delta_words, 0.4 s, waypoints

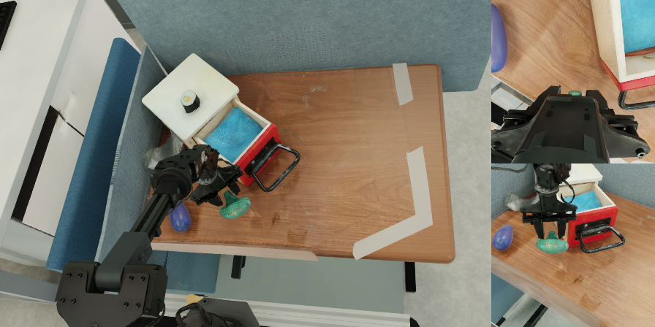R -217 696 285, 0 100 -2, 84 1 55, 26. Camera 765, -23 87 43, 97 25 0

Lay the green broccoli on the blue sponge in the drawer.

R up 6 near 1 tipaway 1 close 22
